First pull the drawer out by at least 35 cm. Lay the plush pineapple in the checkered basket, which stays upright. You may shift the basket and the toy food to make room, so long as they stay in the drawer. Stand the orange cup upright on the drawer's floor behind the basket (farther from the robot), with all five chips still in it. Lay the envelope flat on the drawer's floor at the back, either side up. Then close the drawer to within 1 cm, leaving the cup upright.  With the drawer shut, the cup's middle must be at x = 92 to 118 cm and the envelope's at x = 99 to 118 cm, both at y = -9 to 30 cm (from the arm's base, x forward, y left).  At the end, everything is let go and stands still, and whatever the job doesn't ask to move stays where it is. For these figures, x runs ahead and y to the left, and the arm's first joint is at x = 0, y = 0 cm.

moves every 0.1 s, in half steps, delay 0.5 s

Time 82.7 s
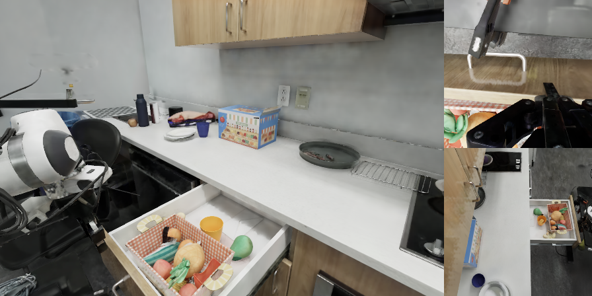C521 R424610353523597498428518567000e411451295

R542510565509500501500
R563506584514500496500
R585504605517500493500
R598506620520502490500
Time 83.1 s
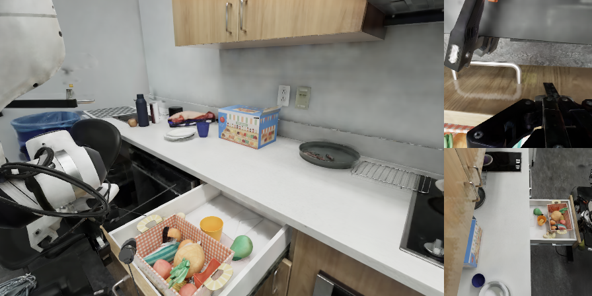C521 R425622355521598496428518567000e423456311

R604508626519502488500
R607510627519500488500
R604512626517500489500
R603514622516500487500
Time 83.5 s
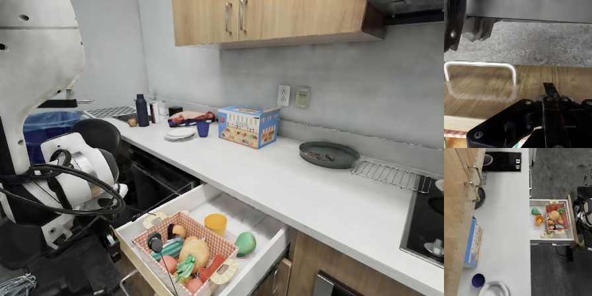C521 R429624361522598499428517568000e427459316

R599516619516500487500
R598518615516500487500
R598518615514500488500
R600516614514500486500
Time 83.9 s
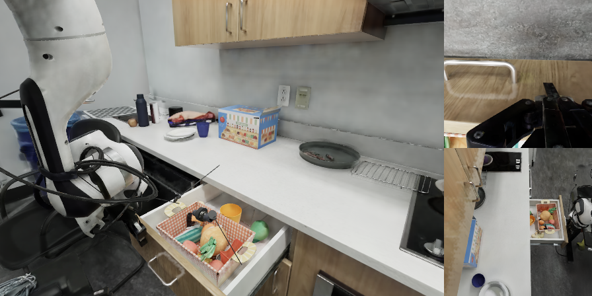C521 R445624378528596508430515570000e432464321

R600514616514498486500
R601514618515498485500
R601514618515498485500
R601514618516500487500
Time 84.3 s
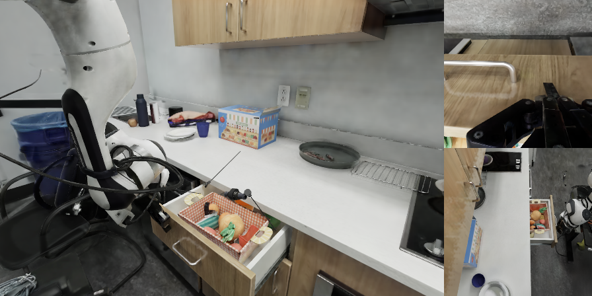C521 R457625391533593514431514571000e436469326

R600514614514500488500
R596514612514500488500
R584514597511498489500
R572512585510498492500
